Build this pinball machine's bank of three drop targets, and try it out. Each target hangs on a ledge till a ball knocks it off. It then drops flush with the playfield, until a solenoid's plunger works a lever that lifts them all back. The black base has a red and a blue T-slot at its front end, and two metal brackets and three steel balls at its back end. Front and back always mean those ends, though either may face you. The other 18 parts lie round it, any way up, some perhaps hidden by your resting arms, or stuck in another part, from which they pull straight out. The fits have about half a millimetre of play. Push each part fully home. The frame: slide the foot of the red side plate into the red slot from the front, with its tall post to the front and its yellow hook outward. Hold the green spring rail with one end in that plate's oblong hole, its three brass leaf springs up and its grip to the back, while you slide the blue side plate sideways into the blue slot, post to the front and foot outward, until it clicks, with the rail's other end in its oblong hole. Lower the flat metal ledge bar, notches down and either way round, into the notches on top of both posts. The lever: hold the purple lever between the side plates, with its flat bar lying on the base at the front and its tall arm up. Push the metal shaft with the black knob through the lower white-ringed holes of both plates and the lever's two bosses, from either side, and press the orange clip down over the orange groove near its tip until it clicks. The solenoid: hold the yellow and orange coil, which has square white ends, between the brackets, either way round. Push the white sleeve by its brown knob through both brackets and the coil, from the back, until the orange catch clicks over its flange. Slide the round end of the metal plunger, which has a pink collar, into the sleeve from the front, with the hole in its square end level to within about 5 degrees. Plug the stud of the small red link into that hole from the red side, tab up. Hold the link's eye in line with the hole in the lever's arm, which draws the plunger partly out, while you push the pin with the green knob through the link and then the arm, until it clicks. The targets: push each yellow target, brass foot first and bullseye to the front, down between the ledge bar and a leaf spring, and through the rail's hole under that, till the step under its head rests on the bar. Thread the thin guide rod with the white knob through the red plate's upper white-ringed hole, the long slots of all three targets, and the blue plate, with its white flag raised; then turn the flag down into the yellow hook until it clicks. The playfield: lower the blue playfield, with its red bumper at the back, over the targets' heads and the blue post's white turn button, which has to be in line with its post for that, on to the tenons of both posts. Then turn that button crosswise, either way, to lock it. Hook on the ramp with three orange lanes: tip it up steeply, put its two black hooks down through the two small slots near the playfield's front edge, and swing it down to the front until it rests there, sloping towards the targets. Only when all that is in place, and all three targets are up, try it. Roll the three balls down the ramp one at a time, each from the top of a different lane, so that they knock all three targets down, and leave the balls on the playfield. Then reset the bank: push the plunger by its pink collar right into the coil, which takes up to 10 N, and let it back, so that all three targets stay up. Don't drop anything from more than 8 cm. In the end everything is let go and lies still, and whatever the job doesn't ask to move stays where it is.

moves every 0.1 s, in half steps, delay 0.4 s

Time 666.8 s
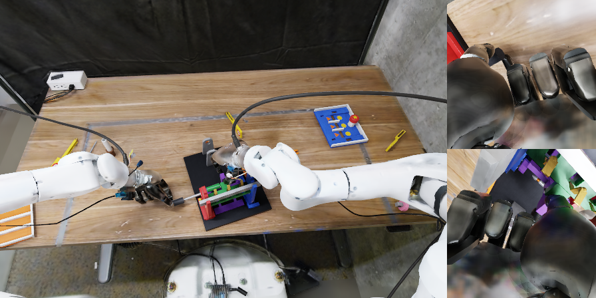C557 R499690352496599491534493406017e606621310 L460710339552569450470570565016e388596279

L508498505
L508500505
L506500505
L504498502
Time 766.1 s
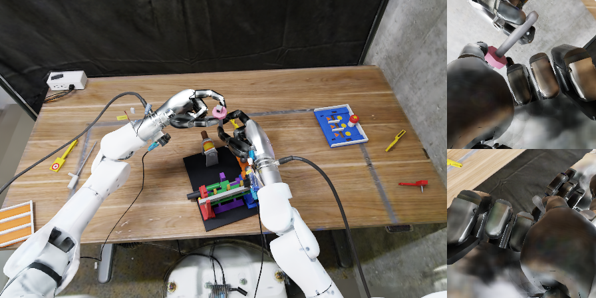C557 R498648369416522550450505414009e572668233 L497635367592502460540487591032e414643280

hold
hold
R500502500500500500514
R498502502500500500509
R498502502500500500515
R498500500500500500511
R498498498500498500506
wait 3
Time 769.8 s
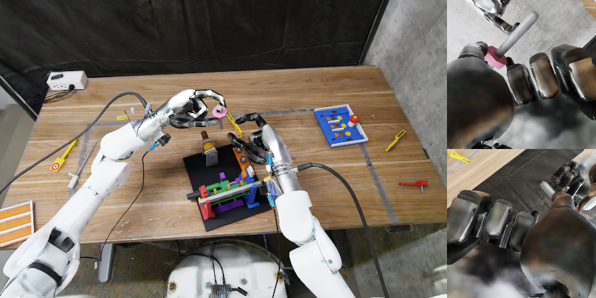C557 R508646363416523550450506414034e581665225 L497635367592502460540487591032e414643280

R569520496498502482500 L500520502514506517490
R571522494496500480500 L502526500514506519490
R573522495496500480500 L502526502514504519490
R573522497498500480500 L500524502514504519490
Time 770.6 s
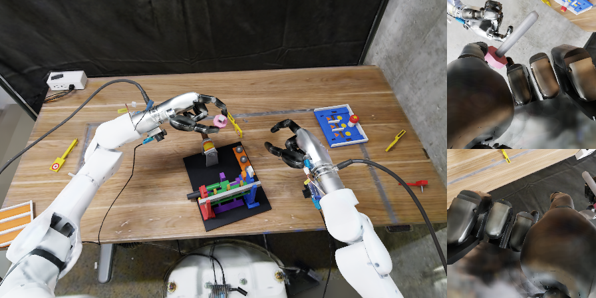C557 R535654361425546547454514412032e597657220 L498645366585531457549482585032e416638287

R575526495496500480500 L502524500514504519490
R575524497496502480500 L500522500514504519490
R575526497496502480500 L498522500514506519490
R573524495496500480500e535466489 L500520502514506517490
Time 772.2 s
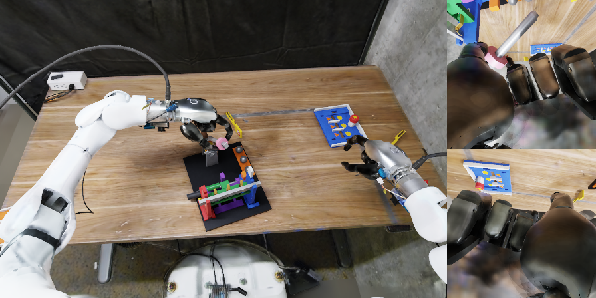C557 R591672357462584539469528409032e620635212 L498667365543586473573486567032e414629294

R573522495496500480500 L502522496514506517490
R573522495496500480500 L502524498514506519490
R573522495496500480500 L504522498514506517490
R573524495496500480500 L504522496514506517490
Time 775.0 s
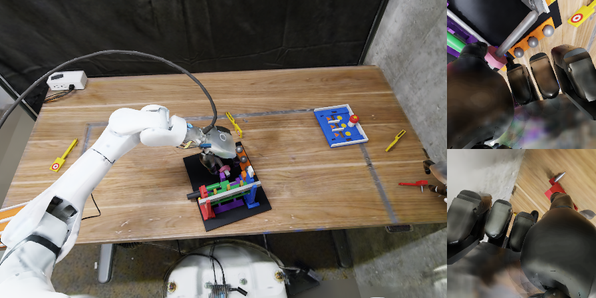C557 R662699354527593526493529404032e632622224 L500694360498600499587502550032e415633292

L500508500
hold
hold
hold
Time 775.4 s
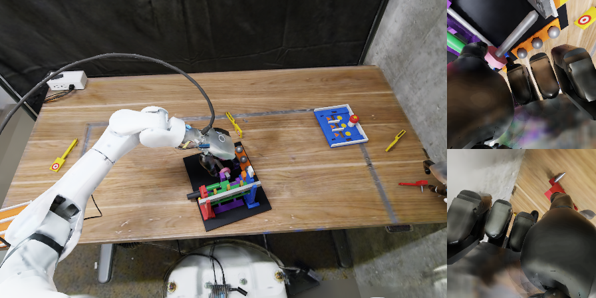C557 R663700354527593526493529404032e632622224 L500696360501600494586502551032e416633292

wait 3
R504518504506504501500 L500502500
R505532507508508503500 L500504502502500502490
R502534498504508502500 L498504502
R504524502 L500504500
R503520506 L498506502500502502490
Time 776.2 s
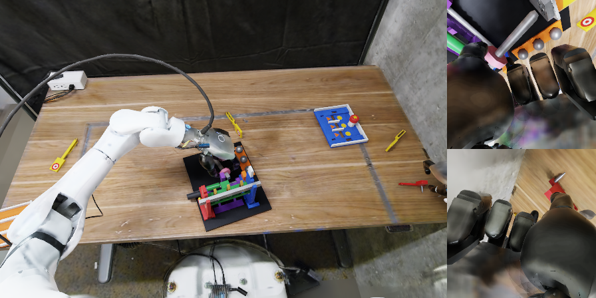C557 R663701355528592528492531405032e632623224 L500697360502600493586502551032e417633293

R506518505 L500504502
R503514506502500502500 L500502502
R503514506 L498504502502502502490
R502514504 L498506502
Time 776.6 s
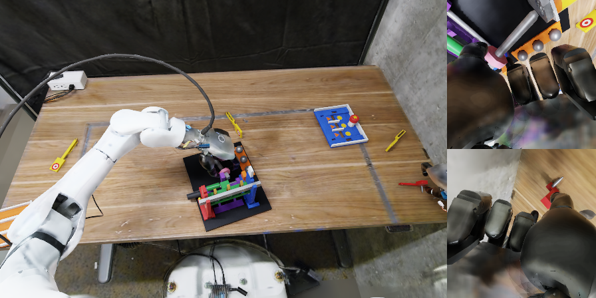C557 R664706355528592528489532406032e631626225 L500697360501600494586503551032e417633293

R498510504500500500488
R495508506500500500488
R496506504500500500487
R498504504500500500491
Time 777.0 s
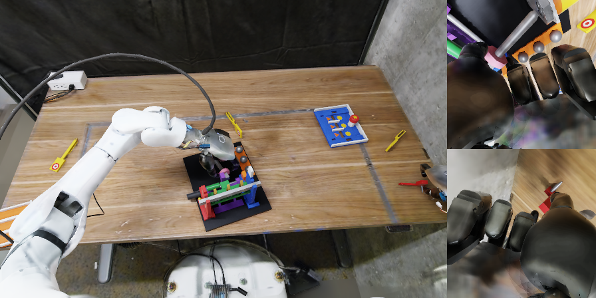C557 R665709356527592529489533406032e630627227 L500698360499600494587503550032e418633294

R498502502500500500488
R498502502500500500492
R498500500500500500493
R498500500500500500493
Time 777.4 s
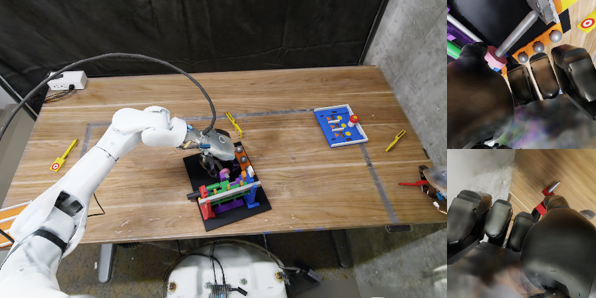C557 R664710357527592529489533406010e630628228 L500698360499600494587503550032e418633294

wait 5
L496502504502504500490
L491502507504510502490
L487502507504514502490
L487500507504518502490
L485500507504518502490
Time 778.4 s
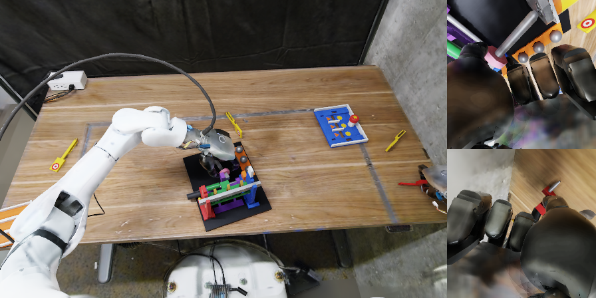C557 R664710357528592529489533406010e630628228 L499699361499600495588503547032e419631295

L489498509504512502490
L491498513502508500490
L493500513502506500490e504468522
L495498516e500466520
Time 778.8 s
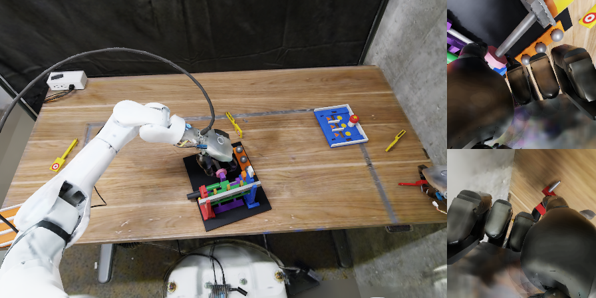C557 R664710357528592529489533406010e630628228 L497699361497600498593504537032e421628299

L490500517
L490498521
L497498512
L497498510
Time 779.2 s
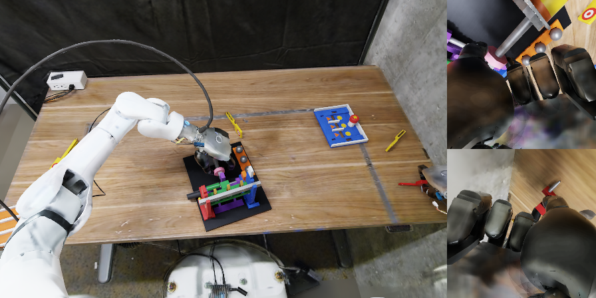C557 R664710357528592529489533406010e630628228 L495699363497600499594503533032e422624302

L497500512e507476515
L497498514e506474517
L493500515
L492500517
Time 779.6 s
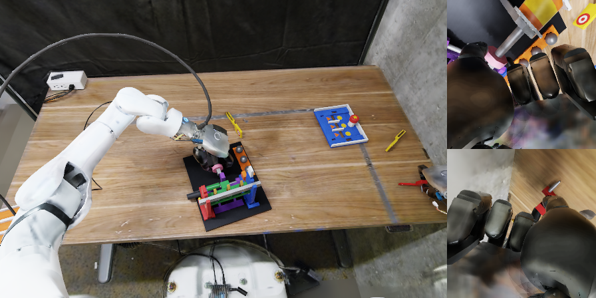C557 R664710357528592529489533406010e630628228 L494699366496600500594504533032e423621304

L495500514
L497498512
L497498508
L499498506e505480511
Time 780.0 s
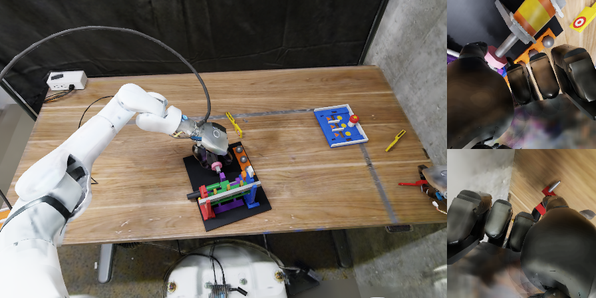C557 R664710357528592529489533406010e630628228 L493699368496600500594503533032e425618306

L500500504e501482508
L498500504
hold
hold
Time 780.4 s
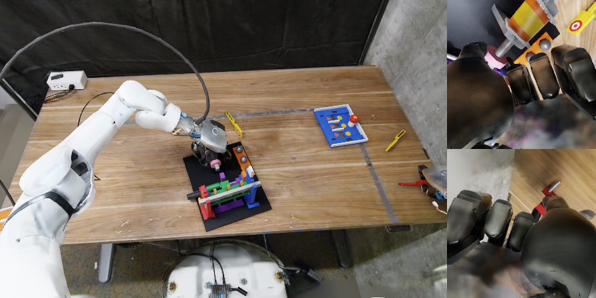C557 R664710357528592529489533406010e630628228 L493699370497600499594503533032e426616308

hold
hold
hold
L500500502500500500514
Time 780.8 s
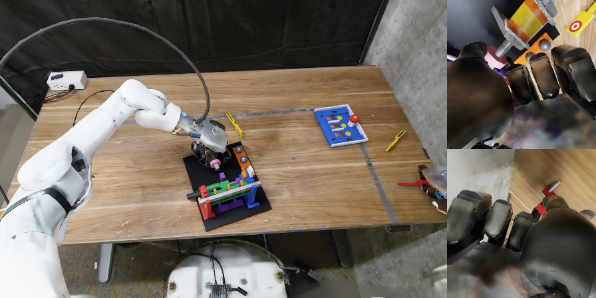C557 R664710357528592529489533406010e630628228 L493699370496600500594504533032e426614309

L500502500500500500508
L500502500500500500517
L500502498500500500512
L498504498500500500506
L498504498
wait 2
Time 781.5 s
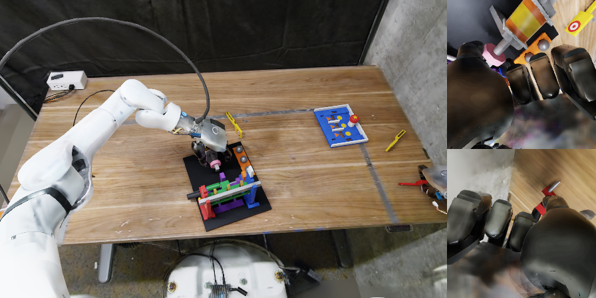C557 R664710357528592529489533406010e630628228 L493699370497600500594503533046e426614309

L496496504500500500511
L493492507500500500511
L495492506500500500506
L502496502
hold
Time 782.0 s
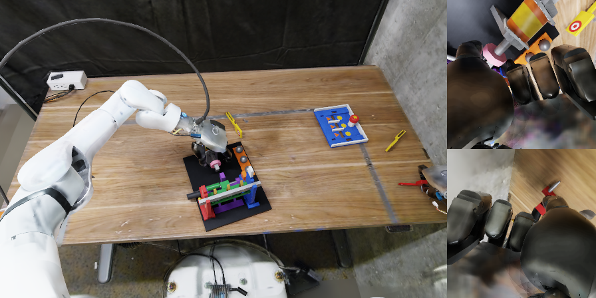C557 R664710357528592529489533406010e630628228 L492699371497600500594503533053e426614309

hold
hold
hold
hold
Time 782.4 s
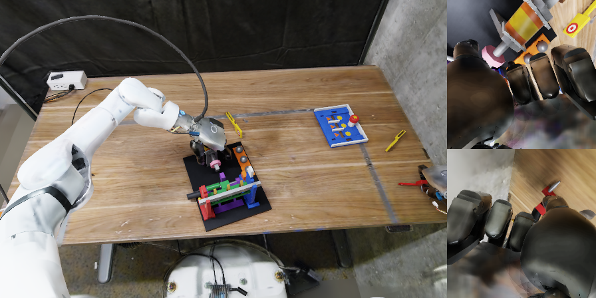C557 R664710357528592529489533406010e630628228 L492698371497600500594503533056e426613309

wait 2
L500478500
L500456500
L497434516508500501500
L491428527514500503500
L486440545522500506482
L483456557530500507482e463470491
L478476560533500507494e463480487
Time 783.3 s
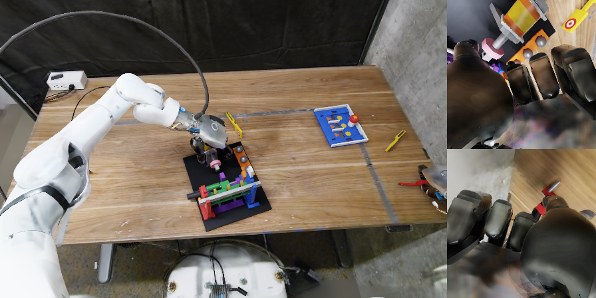C557 R664710357528592529489533406010e630628228 L492692371496600501594504533056e424611309

L475492556533502511500
L481508549529502509500
L490514539524502506500
L489518527518500504500
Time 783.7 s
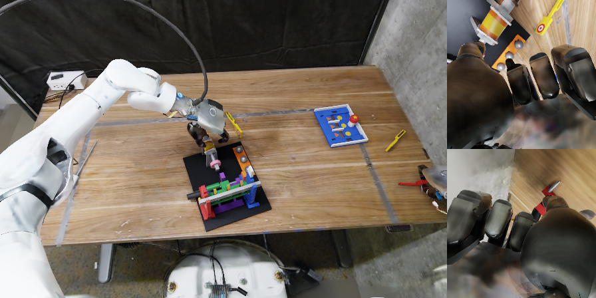C557 R664710357528592529489533406010e630628228 L488682382491598520594502534040e418608307

L495512516510500501500
L495514512508500503500
L495514514508500503500
L495514510506500501500
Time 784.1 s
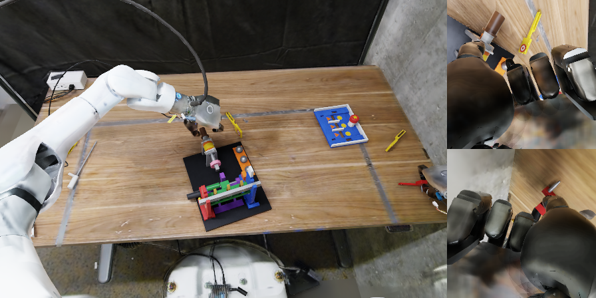C557 R664710357528592529489533406010e630628228 L485684392486592538594501533040e415608305

L495512510506500501500
L495510510506500503500
L495510508506500503500
L495512510506500501500
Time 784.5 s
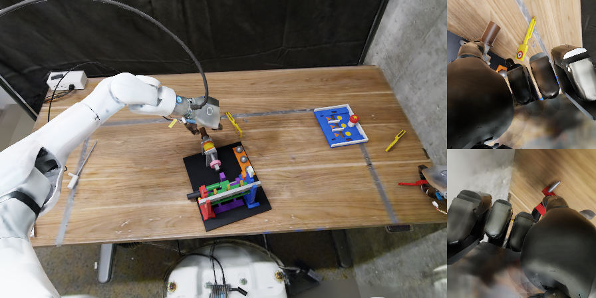C557 R664710357528592529489533406010e630628228 L484687395485589543594501533040e414609304

L497510506
L498506502
hold
hold
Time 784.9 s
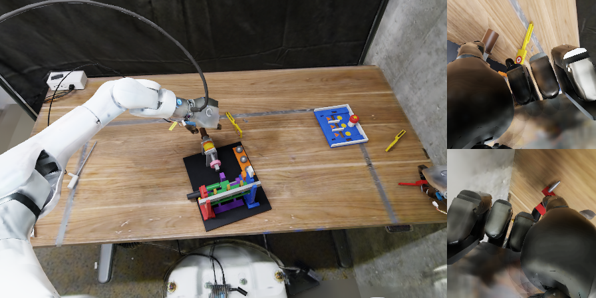C557 R664710357528592529489533406010e630628228 L483688397484587547595500533040e414610304

hold
hold
L497518508
L495530514502498500500
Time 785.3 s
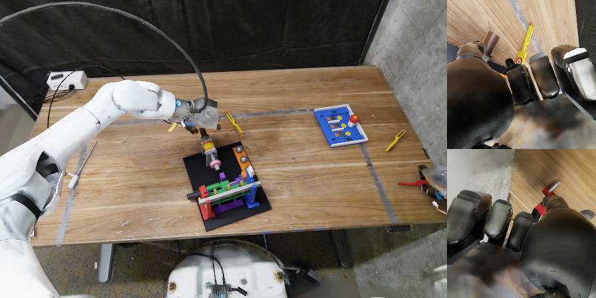C557 R664710357528592529489533406010e630628228 L483689398484587547594500533040e414611304

L493528509
L495524506
L497520510
L497518508
L497516506
L497514506
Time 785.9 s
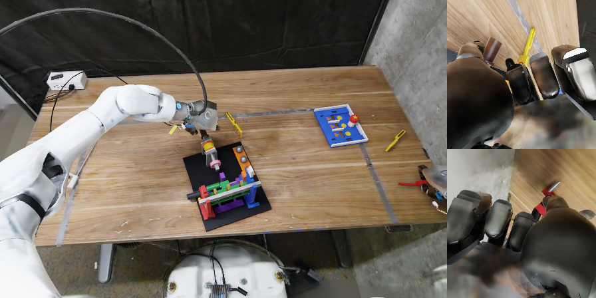C557 R664710357528592529489533406010e630628228 L482694400483586548594500534040e416612304

L497514506
L500512502498500502488
L500510500498500502488
L502506498500500500486
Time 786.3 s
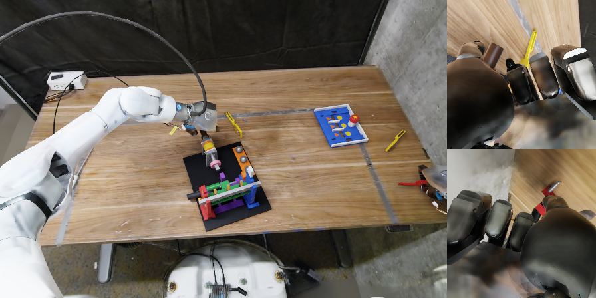C557 R664710357528592529489533406010e630628228 L482697401483586548594500534040e418613305

L500504498500500500491
L500504498500500500480
L498502498500500500483
L498502498500500500485
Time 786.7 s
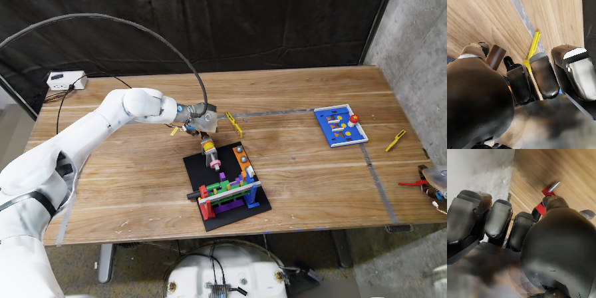C557 R664710357528592529489533406010e630628228 L482699402483586547594500534020e419613306

L498502498500500500485
L498502498500500500485
hold
hold
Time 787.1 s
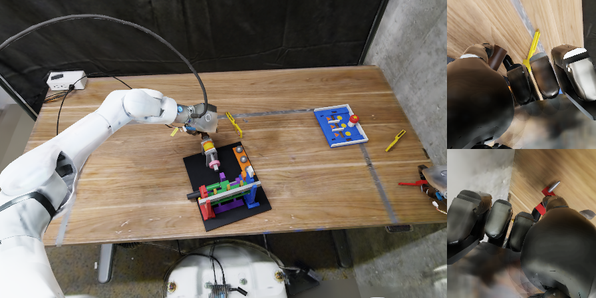C557 R664710357528592529489533406010e630628228 L482699401483586547594500534018e419614306

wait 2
L498502498
L498506498
L499506494
L501504490
L501504492
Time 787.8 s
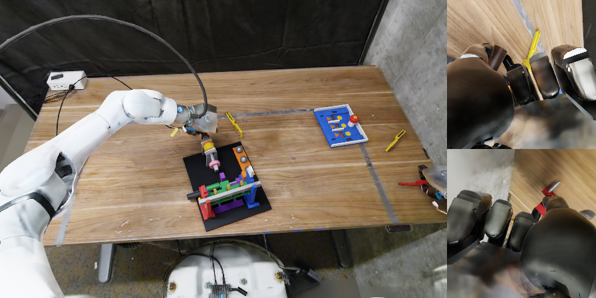C557 R664710357528592529489533406010e630628228 L482699401483586547594500533018e419614305

hold
hold
hold
L498502496
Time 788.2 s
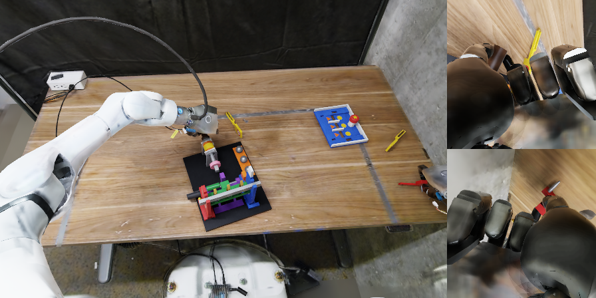C557 R664710357528592529489533406010e630628228 L482699400483586548594500533018e418614305

L501502492
L501502492
L501502490
L501502490
L501502488
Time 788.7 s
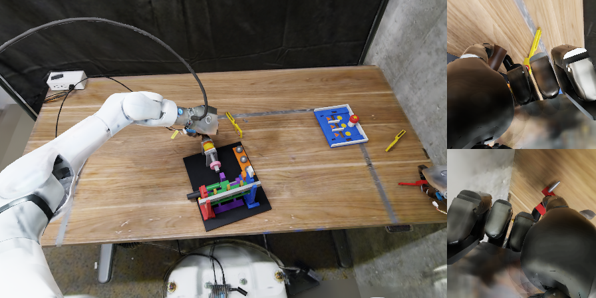C557 R664710357528592529489533406010e630628228 L482699400483586548594500533018e418614304

L501502488
L503504488
L503504486
L503502488
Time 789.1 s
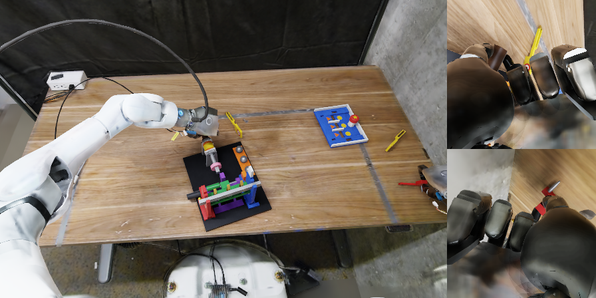C557 R664710357528592529489533406010e630628228 L483699398483586548594500534018e417615304

L503502488
L503502486
L500500500500500500490
L500500500
